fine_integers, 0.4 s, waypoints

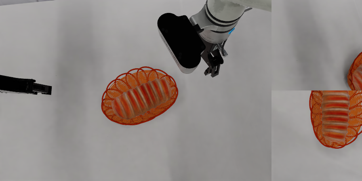R 430 -153 148, 12 -3 -99, 93 36 10, 60. L 397 192 143, 17 -53 -83, -32 -83 46, 33. Camera 101 25 779, 39 -5 -92, -11 -99 0
43002,-15267,14849,17107,24910,658,6018,39656,19194,14330,25635,-3574,3361,3289

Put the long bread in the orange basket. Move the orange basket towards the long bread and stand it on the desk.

done
